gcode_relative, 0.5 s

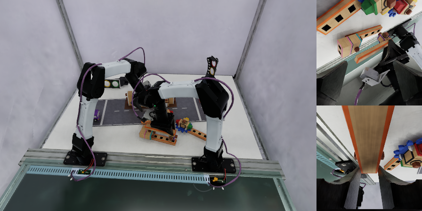R 127 -105 89, -5 -15 -99, 97 -25 -1, 31. L 262 22 130, -32 -55 -77, 10 -83 55, 87. Camera -459 -83 819, 72 5 -69, 6 -100 -1

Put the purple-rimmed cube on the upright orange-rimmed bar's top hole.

T1 G91 G1 X0.0 Y0.1 Z-1.2 A0.2 B0.0 C-0.3 S0.0
T2 G91 G1 X0.7 Y-0.2 Z0.5 A-0.1 B-0.2 C0.0 S87.6
